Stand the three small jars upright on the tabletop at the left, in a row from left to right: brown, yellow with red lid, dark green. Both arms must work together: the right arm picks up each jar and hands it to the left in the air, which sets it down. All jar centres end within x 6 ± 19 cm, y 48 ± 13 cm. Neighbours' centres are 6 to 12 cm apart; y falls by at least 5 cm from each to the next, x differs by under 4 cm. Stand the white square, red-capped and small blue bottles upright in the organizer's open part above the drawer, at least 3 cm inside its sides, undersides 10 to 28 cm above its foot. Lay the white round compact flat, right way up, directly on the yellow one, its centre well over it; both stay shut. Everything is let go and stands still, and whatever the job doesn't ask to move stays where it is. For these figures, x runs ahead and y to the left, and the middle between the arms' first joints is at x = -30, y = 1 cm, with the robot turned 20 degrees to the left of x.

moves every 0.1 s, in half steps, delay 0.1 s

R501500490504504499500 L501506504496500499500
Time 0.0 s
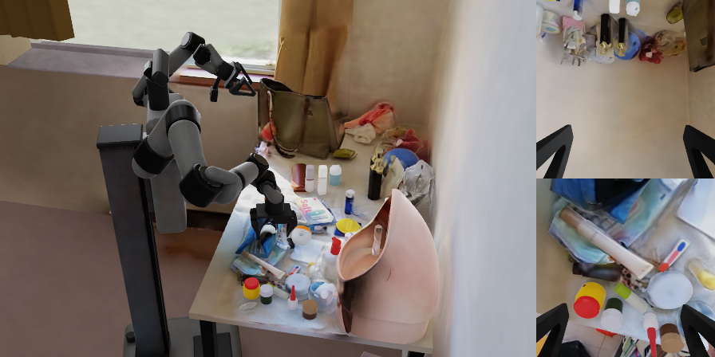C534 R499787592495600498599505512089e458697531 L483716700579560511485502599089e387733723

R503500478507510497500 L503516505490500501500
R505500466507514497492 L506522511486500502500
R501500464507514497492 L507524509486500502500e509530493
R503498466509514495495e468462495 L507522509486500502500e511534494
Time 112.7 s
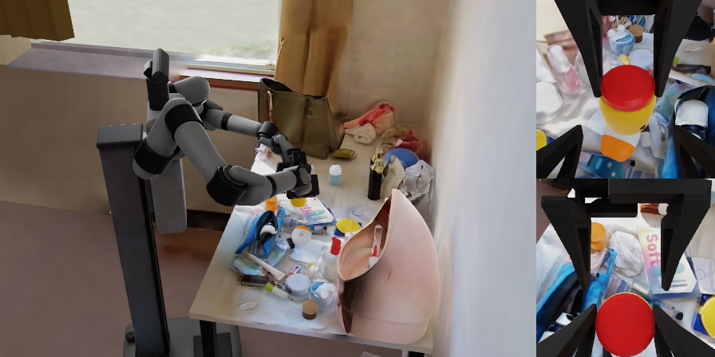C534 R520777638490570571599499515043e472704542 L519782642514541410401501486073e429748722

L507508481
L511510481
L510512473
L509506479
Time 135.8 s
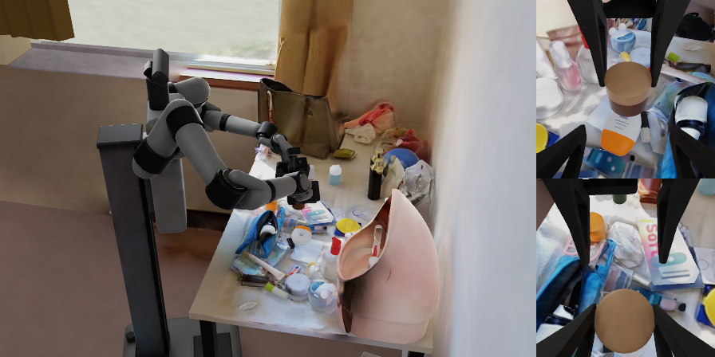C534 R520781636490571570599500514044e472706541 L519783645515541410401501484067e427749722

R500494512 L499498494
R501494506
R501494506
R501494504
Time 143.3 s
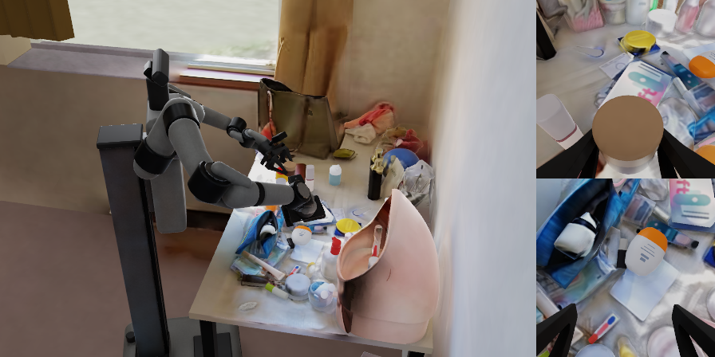C534 R520782607486583554595495532075e462697534 L516794693571543443438500422044e400740729

R481520477493496505500 L497496522498488498490
R481520477495496505500 L497498520498488498490
R483518477495496505506 L497498522498488498490
R483520475493496505506 L497498522498488498490
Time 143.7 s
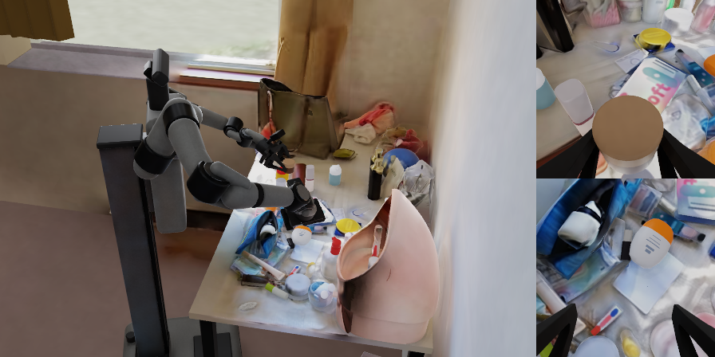C534 R519784604486584552594495534076e462696534 L515794699575542450444501417044e397741728

R481520477493494503500 L498496524496488497490
R481520477493494503500 L498498524496486497490
R483520477493496505500 L498498524498486498490
R483520477493496505500 L498500528498486500490
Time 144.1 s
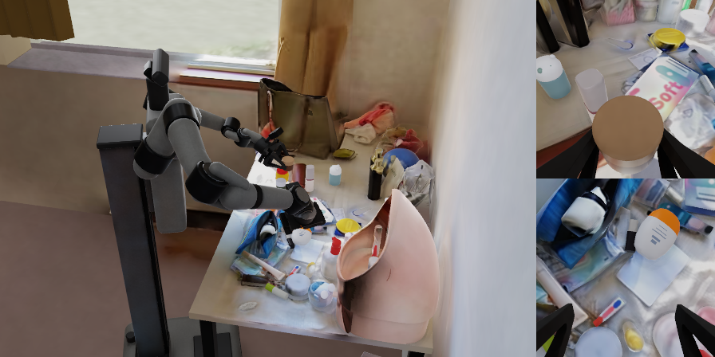C534 R519786601486586549593495536080e461696533 L515795703580541456451501413044e394743726

R481520477495496505500 L498498528498488500490
R481520477495496505500 L500498530498486498490e483524479
R483520475493496505500 L498498528498486498490e481526477
R483520477493496505500 L500498526499486496490
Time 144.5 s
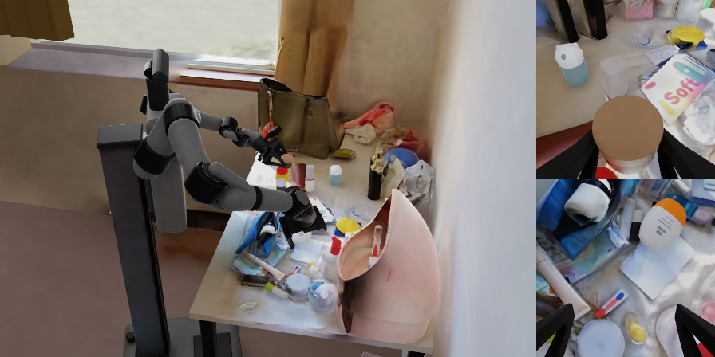C534 R519787597485587547592495538080e461696533 L514796709583542463460499409044e391746724

R483520477495496505506 L502494529501488496490
R481522477495496505506 L502496531503488496490
R481522475493496505500 L500496530503486496490
R483520477493496505500 L498500530500486498490e489522480
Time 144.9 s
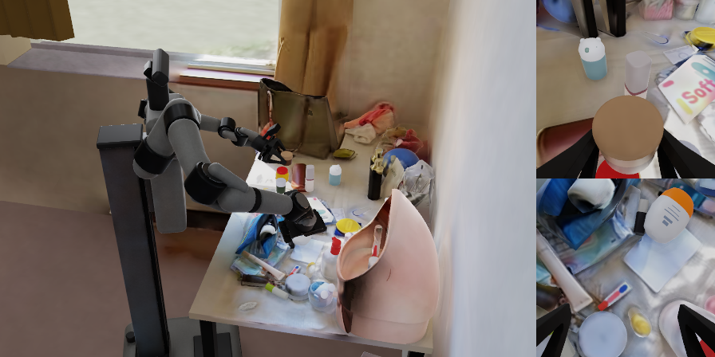C534 R518789594485588545592495540085e460696533 L514796715586541471468500405044e389748721

R483520477493496505500 L498500528498488498490e489524478
R483520477495496505500 L500500528500488498490
R483520477495496507500 L504496527501488496490
R483522477495498507500 L506496529503486496490
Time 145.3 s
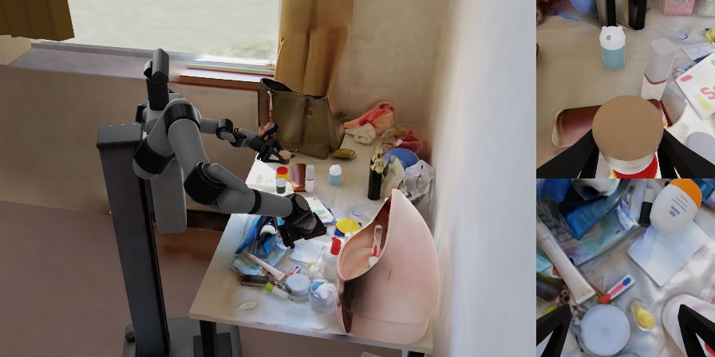C534 R518790592485589543591495541085e460697533 L512799720588542477476499403044e387751719

R485520480495498505500 L504498531501486496490
R486518482495496503500 L504498525501488496490e498520484
R489518478495496503500 L504504525501488496490e501522482
R489520478495498503500 L505506523501488496490
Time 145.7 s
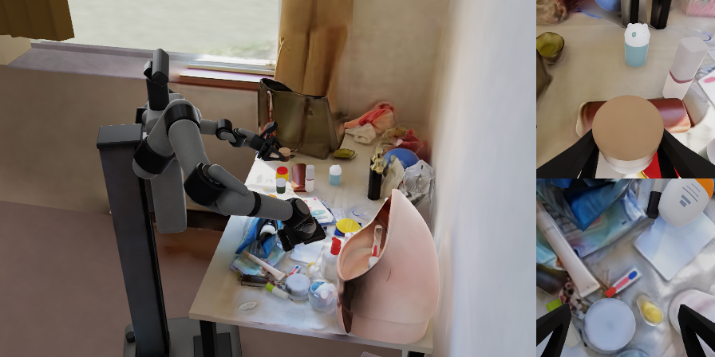C534 R518793589484590541590496543085e460697533 L512800727590542487486500401044e387754717

R487520478495498505500 L504504525500486498490
R489520478495498505500 L506502525503486496490
R489518478495498503500 L507502523501488496490
R490518482495496503505 L506510517501492496490
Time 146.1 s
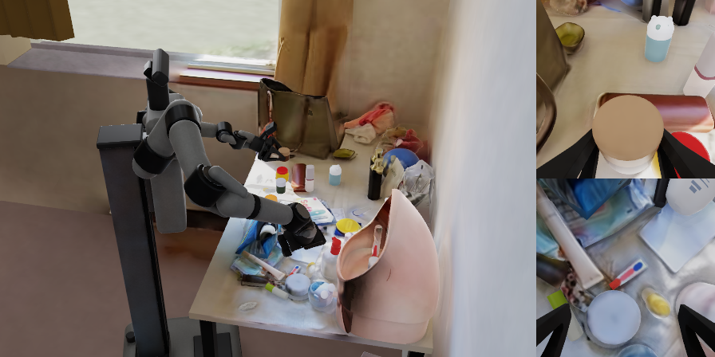C534 R518795585484590539590497544085e460698533 L512803732591542496496500400044e387756715

R492518483497496504505 L506510513501494494490e508518485
R495520481 L508512511501494494490e508520485
R490518484 L508512511501494494490
R490518488 L509508507501496494490
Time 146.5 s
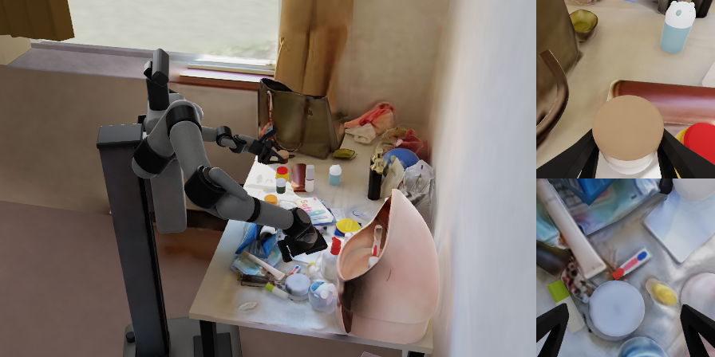C534 R518798582484591538590497544089e460699532 L511809736590543501501500400044e388759713

R491514491 L510496503503498494490
R493514491 L510498501
R493512493497498504500 L510502497
R493514491 L508506497
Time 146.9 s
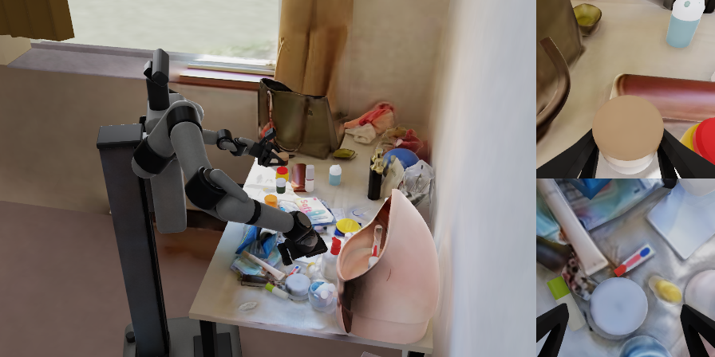C534 R518799580483591538590498544089e461700532 L511811737591542503503500400044e389760712

R493514491 L508504497
R493514493 L510500497
R493512493 L511498496
R491512495 L511498496
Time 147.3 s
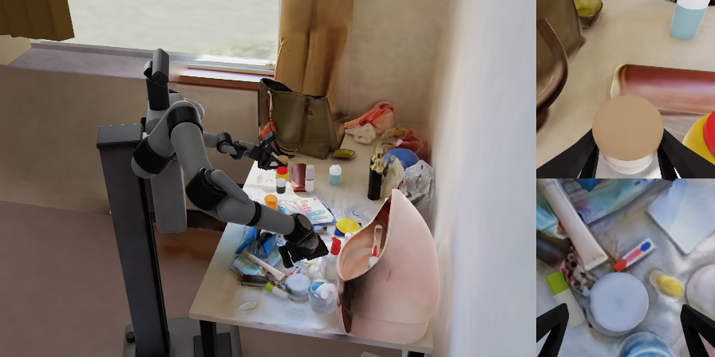C534 R519800579484591538590498544089e461701533 L511815737590543504504500400044e390761712

R491512493 L511498496
R491512495 L511496496
R493512495 L511494494
R492510497 L511494494
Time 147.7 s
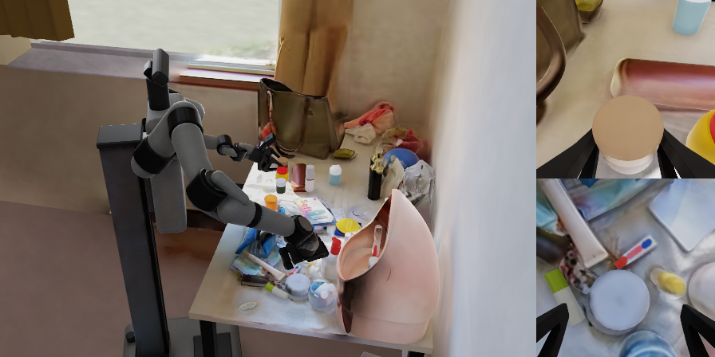C534 R519801578483591538590498544089e461701533 L511817738590542504504501400044e391761711

R491510495 L511496494
R491510495 L511496494
R491512495 L511496494
R490512497 L511496494
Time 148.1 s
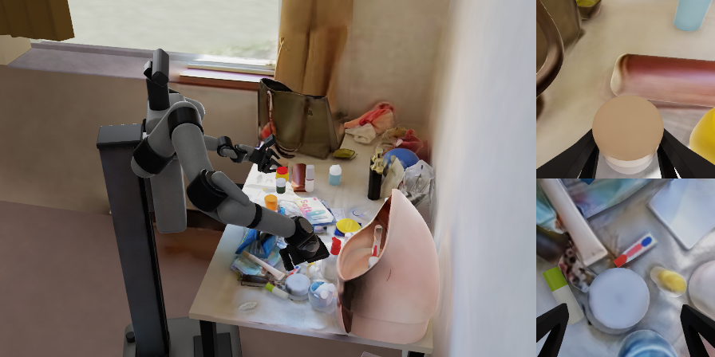C534 R520801577484591538590498544089e461702533 L511819738590542504504501400044e392762711

R490510497 L509498493
R493510495 L507502491
R493510495 L505506491
R490510497 L503506490
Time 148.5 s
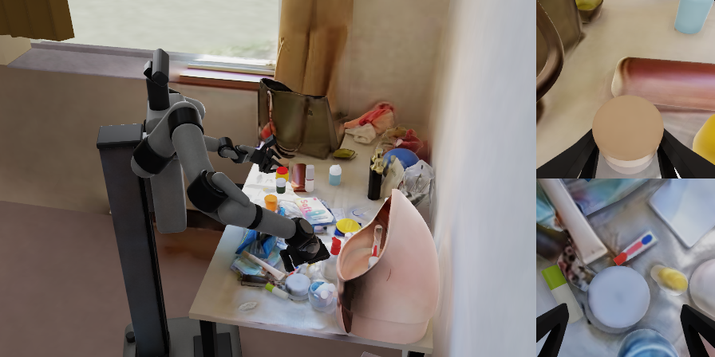C534 R520802577484591538590498544089e462702533 L512819738591541504504501400044e393762711

R490508499 L501504490
R490508499 L501502490
R490508497 L501502490
R490506497 L501502490
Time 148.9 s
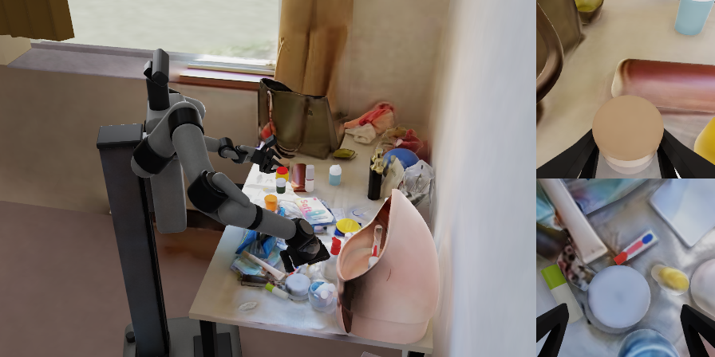C534 R520803577483591538589498545089e462702533 L513819738591540504504501400044e393762711

R494504499 L501502490
L501502490
L501502494
hold
